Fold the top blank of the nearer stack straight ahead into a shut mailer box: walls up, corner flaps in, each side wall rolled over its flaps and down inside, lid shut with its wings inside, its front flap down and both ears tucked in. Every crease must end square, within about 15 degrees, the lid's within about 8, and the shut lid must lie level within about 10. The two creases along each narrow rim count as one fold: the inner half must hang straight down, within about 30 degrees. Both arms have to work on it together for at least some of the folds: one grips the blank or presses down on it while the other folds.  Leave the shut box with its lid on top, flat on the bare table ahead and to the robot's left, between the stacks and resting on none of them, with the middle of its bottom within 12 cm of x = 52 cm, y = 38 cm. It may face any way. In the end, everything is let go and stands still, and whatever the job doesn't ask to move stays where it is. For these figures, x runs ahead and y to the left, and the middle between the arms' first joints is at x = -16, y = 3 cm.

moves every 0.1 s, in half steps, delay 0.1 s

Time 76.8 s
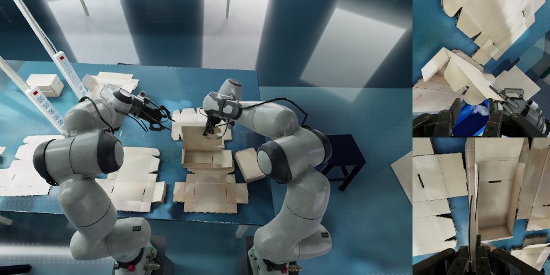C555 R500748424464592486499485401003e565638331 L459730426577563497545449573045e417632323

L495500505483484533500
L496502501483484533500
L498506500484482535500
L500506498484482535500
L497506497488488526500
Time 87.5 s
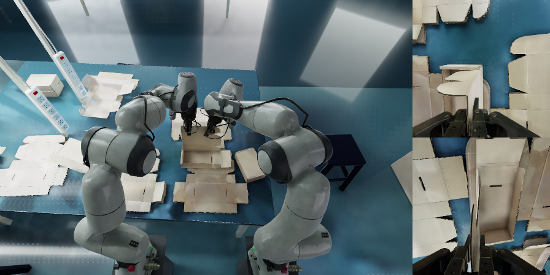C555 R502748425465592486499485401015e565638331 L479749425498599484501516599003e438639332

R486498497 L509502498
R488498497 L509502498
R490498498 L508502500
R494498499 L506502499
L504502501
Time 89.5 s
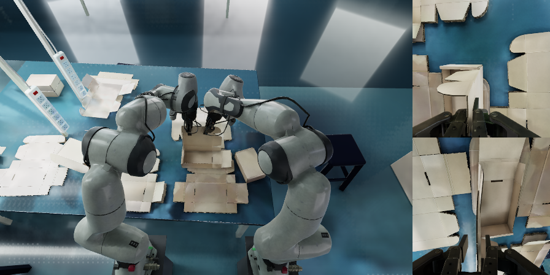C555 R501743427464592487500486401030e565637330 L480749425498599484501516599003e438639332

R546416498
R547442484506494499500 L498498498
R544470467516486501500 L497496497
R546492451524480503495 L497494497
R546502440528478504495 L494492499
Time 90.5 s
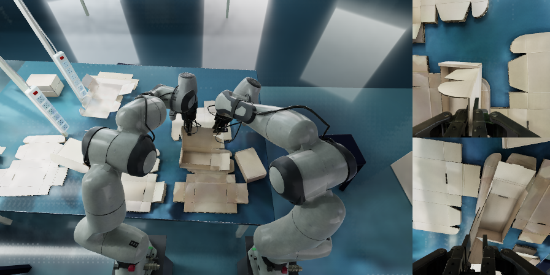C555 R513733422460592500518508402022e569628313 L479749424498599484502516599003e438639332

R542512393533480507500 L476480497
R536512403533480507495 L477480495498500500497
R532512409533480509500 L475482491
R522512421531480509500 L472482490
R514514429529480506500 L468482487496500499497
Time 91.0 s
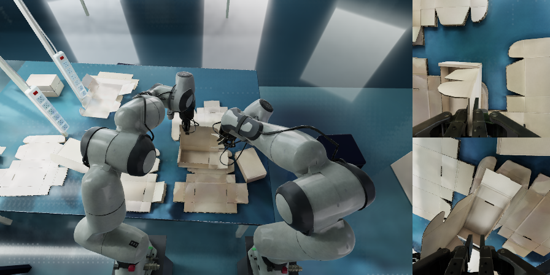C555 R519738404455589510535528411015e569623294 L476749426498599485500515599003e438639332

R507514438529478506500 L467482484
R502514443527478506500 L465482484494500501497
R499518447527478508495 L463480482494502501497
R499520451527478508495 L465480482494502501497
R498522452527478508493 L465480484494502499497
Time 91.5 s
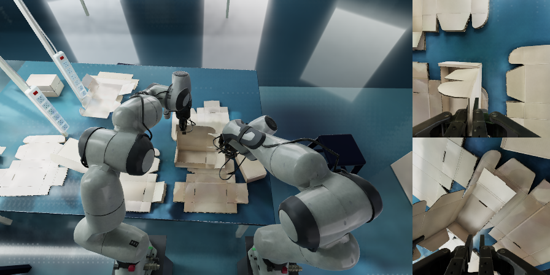C555 R518743395450585516548543423012e569622287 L472749426498599483499516599003e437639332

R498524452525478506500 L465482482494502499497
R496526454525478506500 L465482482494502499497
R495526458525478506500 L467482481
R494528462527478506500 L469482481
R493532466525478506500 L471482481494500499497
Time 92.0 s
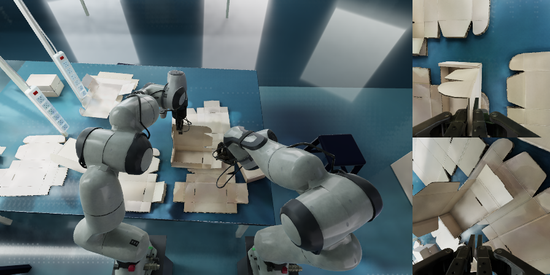C555 R515749388444581519558555440007e569622287 L467748426498598482500518598003e435638332

R494536470525478506494 L475482482494500501497
R495540476524478503494 L477482483494500501497
R496542483524478503493 L481482484494502499497
R495544485524478503500 L483482484494502499497
R494544489524480503500 L485482486
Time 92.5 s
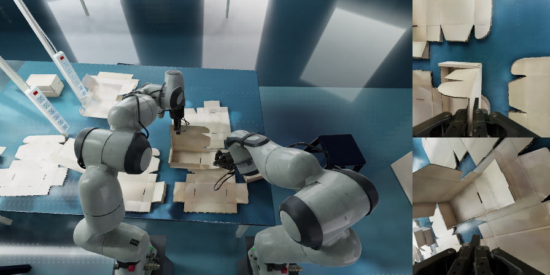C555 R512754384438576521565564460001e569623290 L464748425498598480499520598003e435638332

R494542490524484503500 L488482487
R493540492524484503500 L490482488
R491538494526486504500 L492482488
R490536498526486504500 L492482488
R488536499526486504500 L494482490
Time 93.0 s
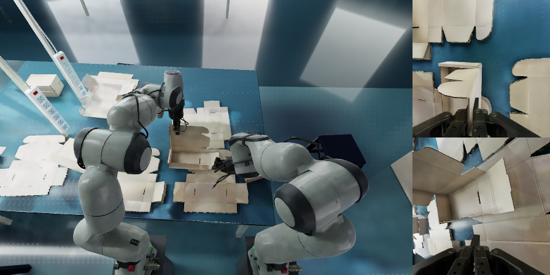C555 R511762381435572524569569480000e567624297 L463748425498598479499521598003e434638332

R487536501526486504500 L495486493
R489538504526486504500 L499492496
R491536504526486504500
R494534507526486504500 L502504498
R496532509526488504500 L502506498
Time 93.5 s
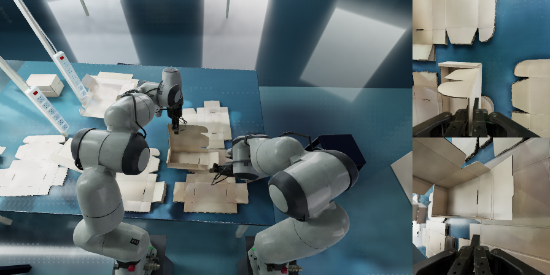C555 R508768380431567527570572500000e566625305 L462745424498598479500521598003e433637331

R496528509526490504500 L500506500
R500520510520494502500 L500506500
R501516513512498503500 L500504502
R502512519507502504500 L500504502
R504512521505504505500 L499502504
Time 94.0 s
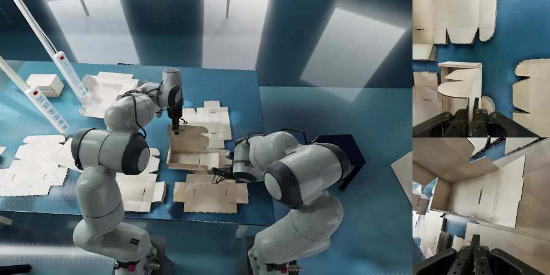C555 R505773380428564528568572514000e565628312 L462746423498598478500522598003e433637331

R503514523505506505500 L499502504
R506514520503506505500 L501502504
R507512516503506503500 L501502504
R510508512503506503500 L501502504
R510504510503506503500 L501502504
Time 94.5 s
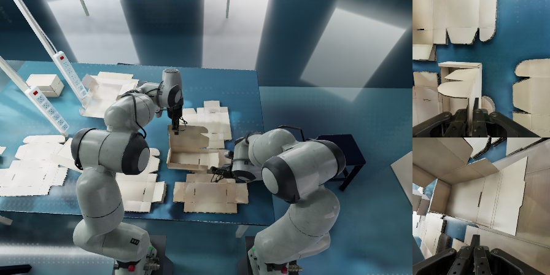C555 R504775382427562527567573515000e564629316 L462746423498598478500522598003e433637331

R510502508503506503500 L501502504
R512500509504506501500 L501502504
R511500506504506501500 L501502504
R508500502
R503500497
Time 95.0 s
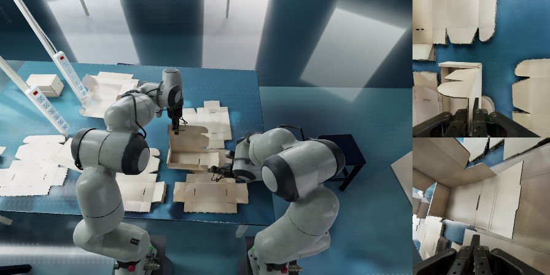C555 R505775384427561530567573514000e564630317 L462746423499598478500522598003e433637331

R500502492
R500500492
R500500492
R499498496
R498498498
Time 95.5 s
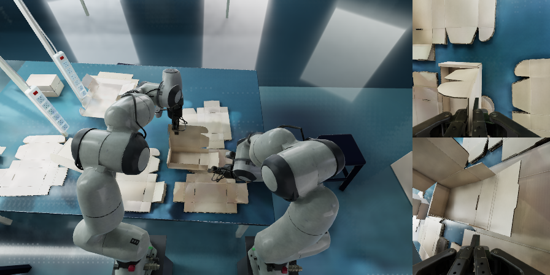C555 R506775384427561531567573514000e564630317 L462746424499598478500522598003e433637331

R498496498
R498496498
hold
hold
hold
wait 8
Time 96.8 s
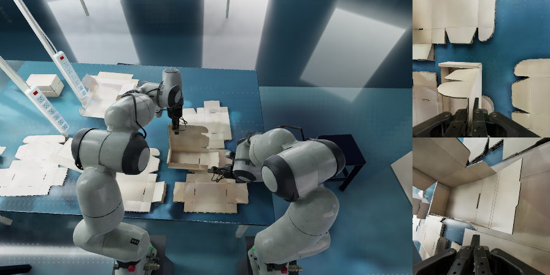C555 R506775383427561531567573514000e564630316 L462746424499598479500521598003e433637331

hold
hold
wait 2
R491500502498502500500 L496500499
R485498505496504499500 L492500498501500496497
R481498510494504501500 L490500498
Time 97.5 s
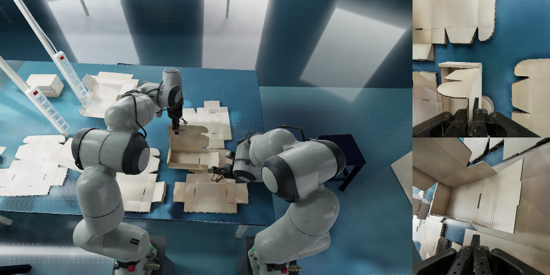C555 R505775383427561531567573514000e564629316 L462746424499598479500521598003e433637331

R480498516494506499500 L488500497502500492497
R483500541494506499500 L491500496502500492497
R484502564 L493500494502500492497
R476506581 L495500493499502494497
R466514589 L496500491499502494497
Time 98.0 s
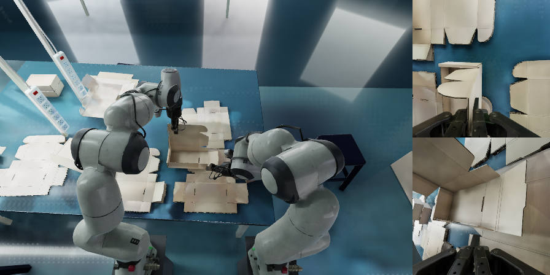C555 R503772387427560533566574511000e563630316 L461746425499598479499521598003e433637331

R458526579495496497500 L498500489499502494497
R450536567493494494500 L496500491
R457540546493494494500 L496500491
R464538531493496494500 L498498491
R480534518493496496500 L500496492
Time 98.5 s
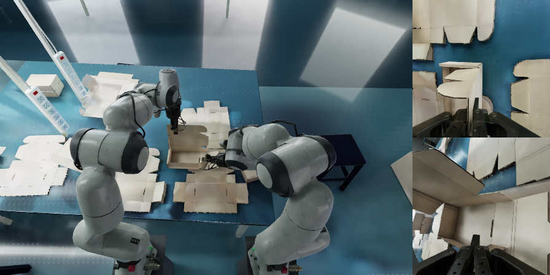C555 R497771399427560534566574511000e561632321 L461747424502598478500522598003e432637331

R489530512495496497500 L499494494
R524520513496496501500 L499492494
R554510516497496505500 L501494496
R562508518496496507500
R574506528495496513500
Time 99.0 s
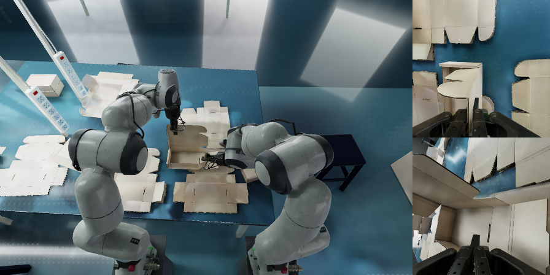C555 R498772401427560533566574511000e562633323 L461746423502598479500521598003e432636330

R576506537495494515500
R571508540495494513500 L502504502
R553514559495494513500
R530522576495494511500
R511528580496492509500
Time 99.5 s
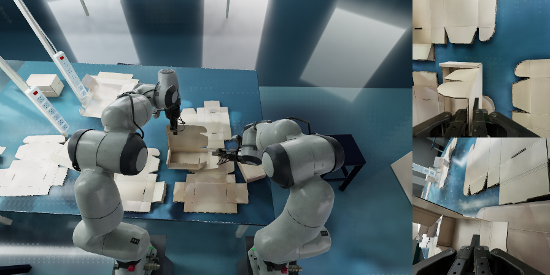C555 R512769408423553534560579512000e567634326 L461746423502598479500521598003e432636330

R493536589494492507500
R480540590493492505500
R459540567493494503500
R442538542494494501500
R446536494494494499500
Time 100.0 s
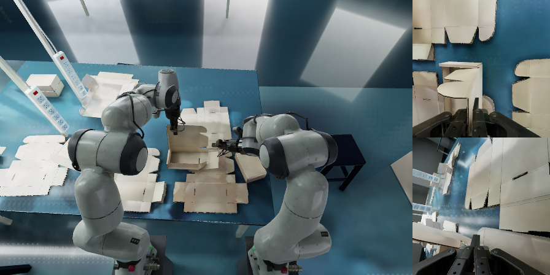C555 R511769421420550534557581513000e568639333 L461746423502598479500521598003e432636330

R458534458494496499500
R467528437495500495500
R471524420497502493500
R481516436497500493500
R474508443498500489500
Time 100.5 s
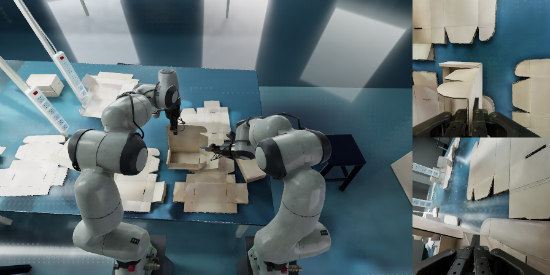C555 R501773414419551531556582512000e564640333 L461746423502598479500521598003e432636330

R467504454499500487500
R467504466501502486500
R471504473500500484500
R485506482500500484500
R497506493500500484500
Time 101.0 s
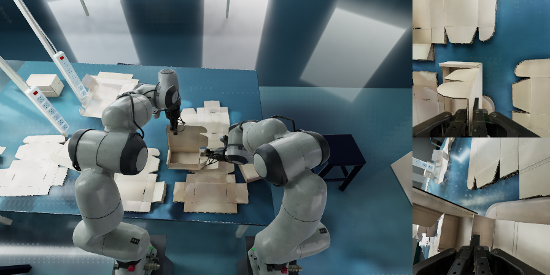C555 R495772407423556531561578511000e561636328 L461746423502598479500521598003e432636330

R522494495498504479520
R541484493496506472520
R563474491495506468538
R579466487496504464525
R564472487496502472520
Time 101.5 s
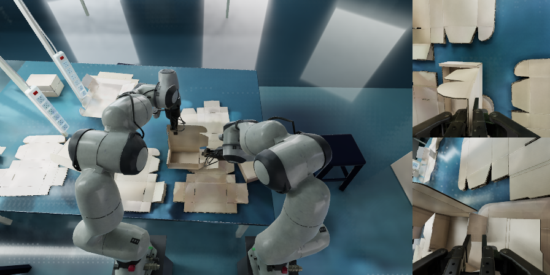C555 R500770407433567533573568508026e561633323 L461746424502598479500521598003e432636330

R570484489496502472527
R570498489496500472519
R572510489496500472518
R550510495496500481505
R529524496496500483510
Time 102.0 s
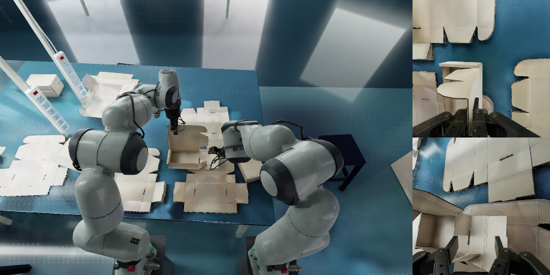C555 R513767405446577534583556506059e563629315 L461746424502598479500521598003e432637330

R514532501496500483510
R506540501496498481509
R495544503495498485505
R489546506496498489505
R488544510495498493505
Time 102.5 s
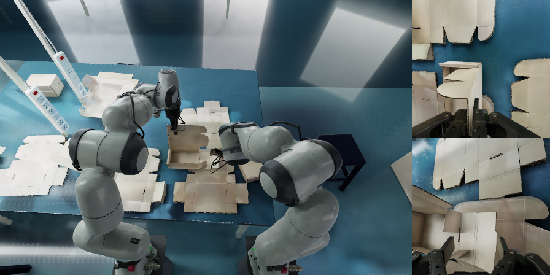C555 R515769403452581534587549505072e562629315 L461746424502598479500521598003e432637330

R488542518497498495500
R487540522
R487538522
R487532522
R489528520
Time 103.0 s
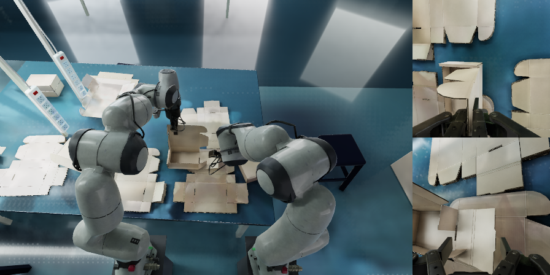C555 R514773403453582532587548504075e560631317 L461746424502598479500521598003e432637330

R491524521
R494520519
R494520519
R494520519
R494520517
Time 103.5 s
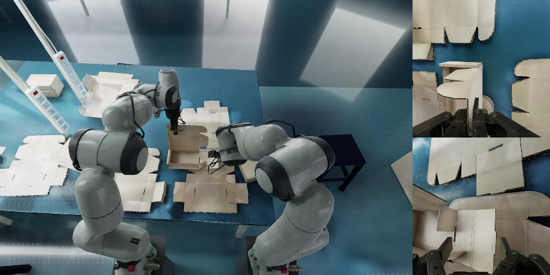C555 R513774403453582532588548504075e560631319 L461746424502598479500521598003e432637330

R497516512
R500510508
R503502505
R503496503
R504492499
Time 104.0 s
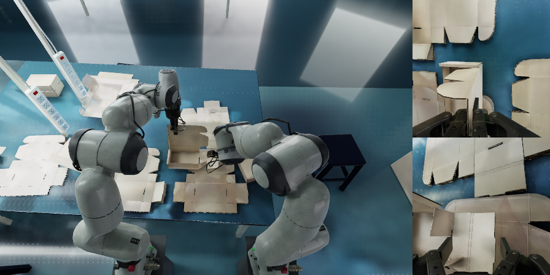C555 R513777405455583532588546505075e559633322 L461746424502598479500521598003e432637330

R503492497
R501492496
R499492496
R499492496
R499492496
R501492496
R501494494
R501496494
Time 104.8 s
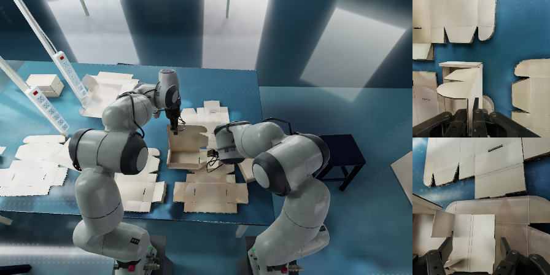C555 R513776406454583532588547505075e559633322 L461746424502598479500521598003e432637330

R502500492
R502502492
R501502494
hold
hold
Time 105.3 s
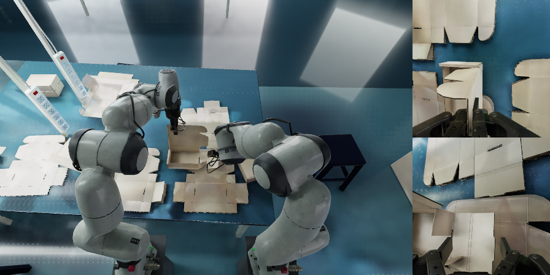C555 R513776405455583532588546505075e559633322 L461746424502598479500521598003e432637330

hold
hold
R510492500504498509484
R522486501510496519484
R525480487510494527466
R528476477508494530480
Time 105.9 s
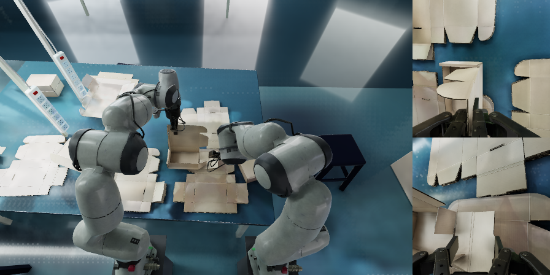C555 R513775404450580533586551506058e560632321 L461746424502598479500521598003e432637330

R522476456505494532462
R510478435505494532479
R494488423504494528472
R484498417503494525489
R469506426504494521481
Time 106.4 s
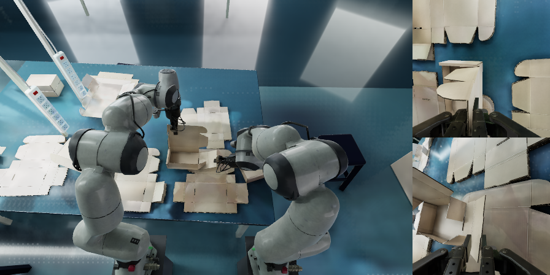C555 R515773395434568534574567510014e566630317 L461746423502598479500521598003e432637330

R458512440504494519490
R450516465503496515491
R441522481502496509500
R435528490499496504500
R432532493498494502500
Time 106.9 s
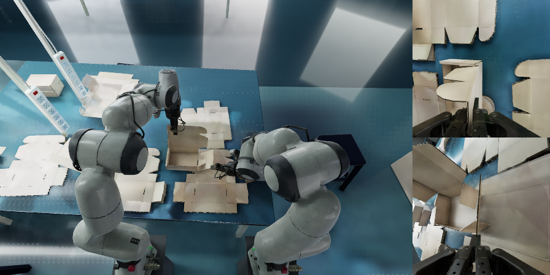C555 R509773387427559535566574512002e566629316 L461746423501598478500522598003e432637330

R440532513498492502498
R445534529498490500498 L505502497
R446536541496492499498 L507504495
R444538549496492499497 L508504493
R440540548495492497497 L508504493
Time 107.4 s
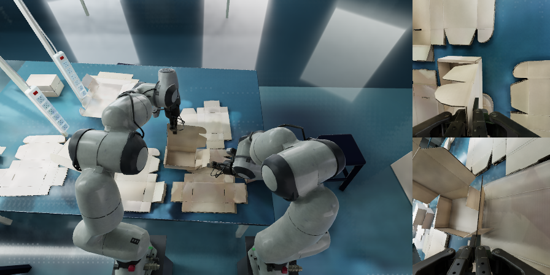C555 R504771391426557537564575513003e564630317 L460746424501598479500521598003e432637330

R439542544495492497497 L508504493
R440546538493492494497 L506504493
R500500500500500500497 L505504495
R500500500 L503504495
R512504490 L503504495
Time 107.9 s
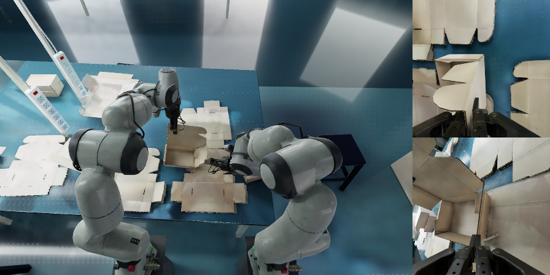C555 R501770394425555537563576513003e564631319 L461746424501598479500521598003e432637330

R512504490 L503504495
R510504492 L503504495
R508502493 L501504496
R503502495 L497504495
R503502495 L497504497
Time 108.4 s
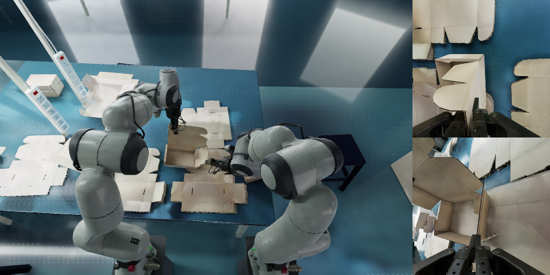C555 R502770394426556537563576513003e564630318 L462746424501598479500521598003e432637330

R503502495 L497504497
R503502497500498500540 L497504497
R503502497500498500540 L497504497
R503502497500498500540 L497504497
R502500498500500500537
R502500502500500500524
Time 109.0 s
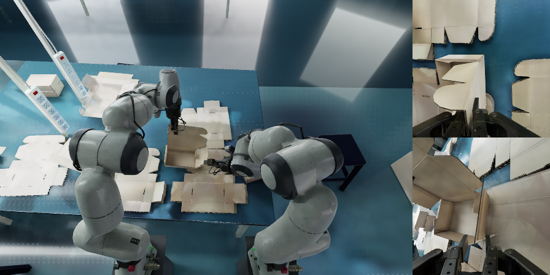C555 R502771393426556537564576513037e564630318 L461746424501598479500521598003e432637330

R501498504500500500511
hold
hold
hold
hold
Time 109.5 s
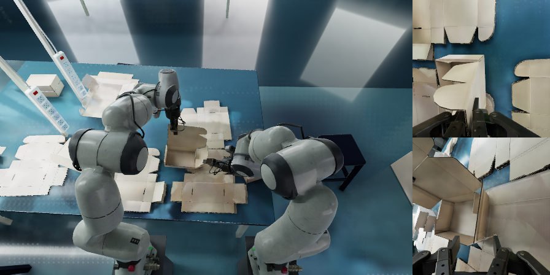C555 R503770393426556537564576513054e564630318 L461746424502598479500521598003e432637330

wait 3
R498502500500500500479
R498502500500500500479
R498502500500500500481
hold
hold
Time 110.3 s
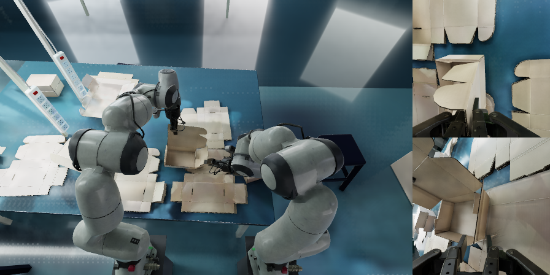C555 R503770393426556537564576513033e564630318 L461746424502598479500521598003e432637330

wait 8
R500500510 L502494500
R499500522 L502492500
R500496545 L502488500
R500496566 L502484500
R503500580 L500482500
R505506589 L498480500500500498497
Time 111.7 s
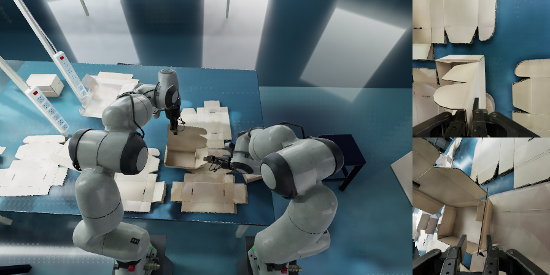C555 R502768398425554538563576515033e564631319 L461747423502598479500521598003e432637330

R507512579495500497500 L496478499
R508516567495502497500 L494478501501500496497
R515522544491500494500 L487478501502500492497
R521524527490498492500 L481478502501500488497
R531524517488496489500 L473478502501498486497
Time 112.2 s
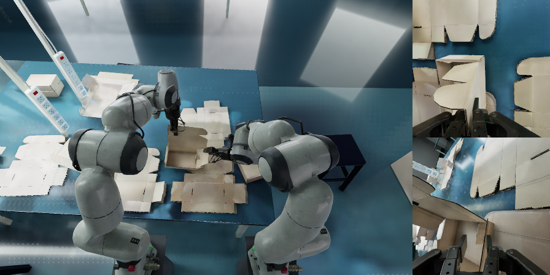C555 R502767409424554537562576516033e564633324 L461747423504597478502522597003e432636330

R538524512488496489500 L468478505501498484497
R541526511490498490500 L470478506503498484497
R541530511492500490500 L472480506505498487497
R539536509494500490500 L476480507505498487497
R537542508494500490500 L480480506505498489497
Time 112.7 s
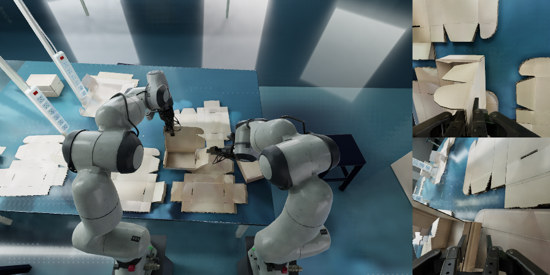C555 R507769409426559532565574515033e565634325 L457747422514596476504524597003e429636330

R535550508494500490500 L482480506505498489497
R531556509496502491500 L484480509504498491497
R528556510496502491500 L488478510505498495497
R526554512498500491500 L492478510505498497497
R532538511500500492500 L495476511
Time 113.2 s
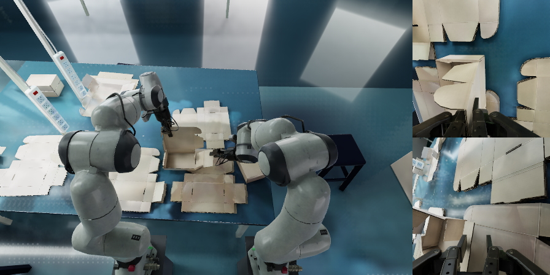C555 R511775408428562531568573513033e565636328 L455748421520595475505524597003e427635329

R541524511501500494500 L497476512
R546510504 L495476511
R548500498 L495478511
R537486480 L496484507
R527470461 L497492505
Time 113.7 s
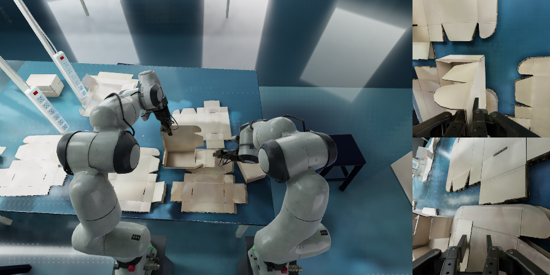C555 R517779409429563531569571513033e566636329 L454746422521595477505522597003e427635328

R518454438
R512440425 L500504500
R501438410500498500486 L502506500
R487440399500500500486 L502506500
R469450397500500500478 L502506500
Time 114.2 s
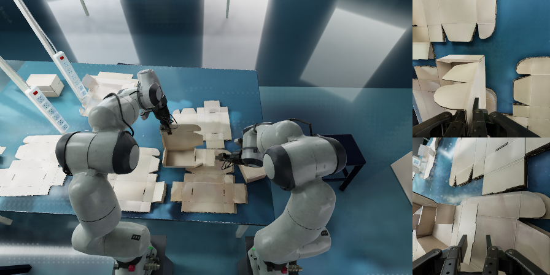C555 R518774400429564531570570514026e567632322 L454744423521595478504521598003e427634328

R456458400500502500490 L502506500
R460466420500504498491 L502504500
R455474433501504496490 L502504502
R449480442501504496490 L502504502
R442488457501504494491 L502504502
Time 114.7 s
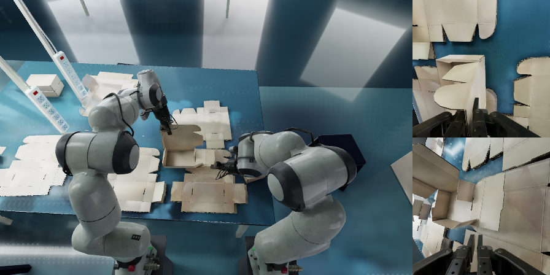C555 R509768385428563529568572514004e566627309 L454745422521595478504522598003e427634328

R439494468502504492500
R441502481502504492500
R444506494502504492500
R452508504502504492500 L501498504
R459514509501506494500 L501498504
